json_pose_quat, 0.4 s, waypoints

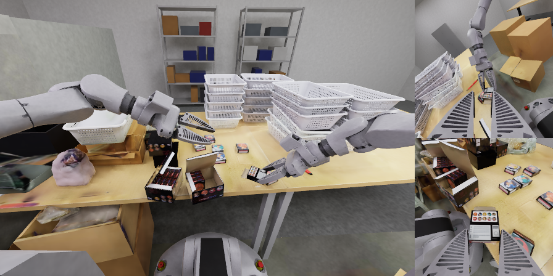R 277 -216 98, 32 56 -76, 88 -48 2, 67. L 236 15 308, 7 -90 -44, -82 20 -54, 36. Base. Camera -238 24 581, 86 -1 -51, -1 -100 1
{"right": {"position": [0.277, -0.216, 0.098], "rotation": [0.170, -0.806, -0.481, -0.300], "gripper": 0.067}, "left": {"position": [0.236, 0.015, 0.308], "rotation": [0.220, 0.408, -0.743, 0.482], "gripper": 0.036}, "base": [0.000, 0.000, 0.000]}

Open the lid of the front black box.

{"right": {"position": [0.287, -0.225, 0.079], "rotation": [0.125, -0.846, -0.473, -0.212], "gripper": 0.061}}
